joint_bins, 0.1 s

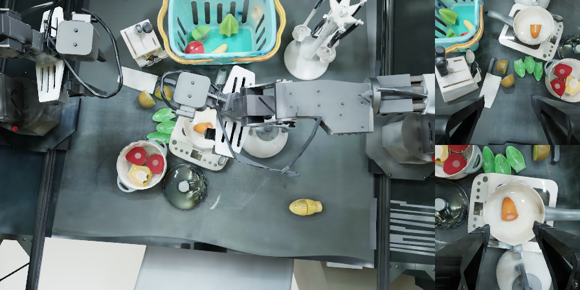R joints 4 8 4 -8 50 17, -18 23 178, 6 47 -88, 99 -15 -2, 45. L joints 13 -43 44 -3 61 8, 47 241 202, 5 -45 -89, -100 -8 -2, 60. Camera -131 9 724, 11 0 -99, 7 -100 1

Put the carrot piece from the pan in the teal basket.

128 129 130 128 126 128 166 128 130 126 127 131 129 223
